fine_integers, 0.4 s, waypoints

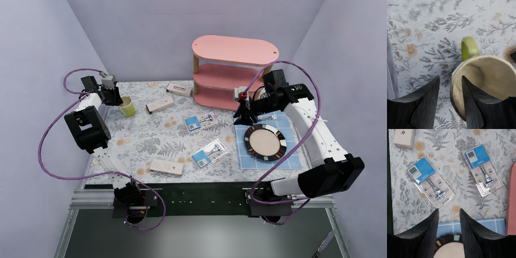R 264 -139 267, 11 80 -59, 99 -9 6, 29. L 517 469 95, 73 -18 -66, -18 -98 6, 29. Camera -128 24 852, 51 1 -86, 0 -100 -2
26375,-13862,26682,-17323,-16400,-9407,2851,51700,46889,9508,27387,-2151,12288,2945

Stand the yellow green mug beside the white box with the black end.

26356,-13865,26676,-17327,-16393,-9378,2896,48766,47095,15245,27162,-2312,12369,2936
